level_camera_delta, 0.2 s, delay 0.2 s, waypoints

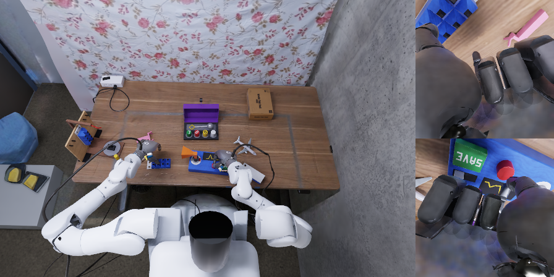R 58 1224 532, -30 95 -8, -27 -17 -95, 0, tips -48 -160 222, -51 -164 224, -21 -142 134, -1 -145 130, 17 -145 120. L -246 1235 575, -5 100 0, -4 0 100, 67, tips -85 130 216, -86 211 216, -35 150 115, -16 152 116, 7 158 113. Camera 1306, 2 87 49, 100 -2 0

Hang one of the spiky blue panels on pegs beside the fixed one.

R500499500501500500500t499501501i500501500m500500500r500500500l500500500 L504508490500499499503t500500500i500500500l500500500
